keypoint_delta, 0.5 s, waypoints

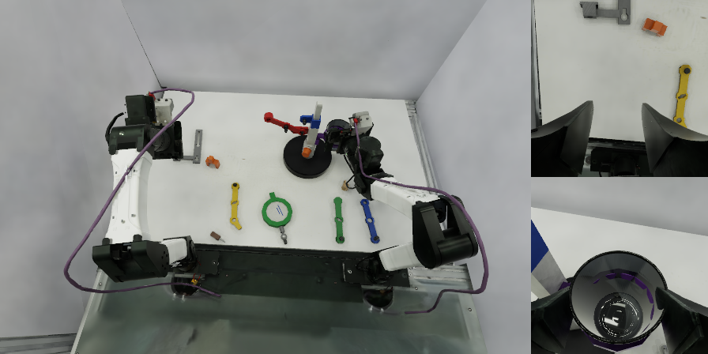R 252 745 571, -20 12 97, 98 1 20, 82. L -280 679 444, -2 82 57, 100 0 4, 50. Camera 930, 0 88 47, 100 0 0

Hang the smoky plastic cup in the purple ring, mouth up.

R498508502507504501498502497 L501500500499500499499500499
